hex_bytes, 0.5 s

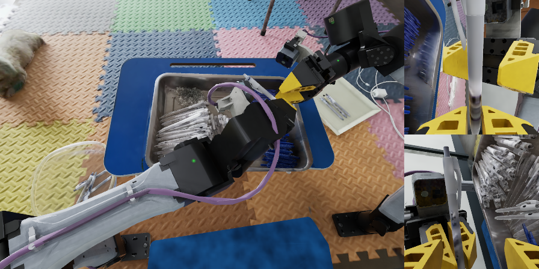R 191 333 275, -88 28 -40, 19 95 25, 47. L 183 330 229, 69 20 70, 22 -97 6, 7. Camera 474, 4 89 45, 100 -5 0

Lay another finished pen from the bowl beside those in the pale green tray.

8017FB8467FA7FC7E07B87FF7FA800800800800FFF
